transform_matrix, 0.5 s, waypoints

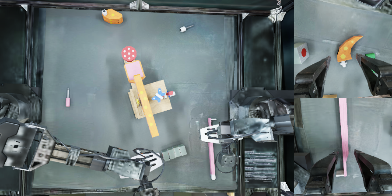R -95 -297 28, -25 -2 -97, -4 100 -1, 34. L -187 -15 31, -16 -5 -99, -31 95 0, 57. Camera 10 10 846, 5 -6 -100, 1 -100 6
right matrix: -0.967 -0.038 -0.252 -0.095 -0.035 0.999 -0.017 -0.297 0.253 -0.008 -0.968 0.028; gripper: 0.034
left matrix: -0.939 -0.307 -0.157 -0.187 -0.302 0.952 -0.054 -0.015 0.166 -0.003 -0.986 0.031; gripper: 0.057

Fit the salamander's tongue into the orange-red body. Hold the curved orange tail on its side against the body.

right matrix: -0.966 -0.044 -0.254 -0.098 -0.040 0.999 -0.021 -0.298 0.255 -0.010 -0.967 0.015
left matrix: -0.940 -0.302 -0.159 -0.191 -0.298 0.953 -0.049 -0.014 0.167 0.001 -0.986 0.016; gripper: 0.058
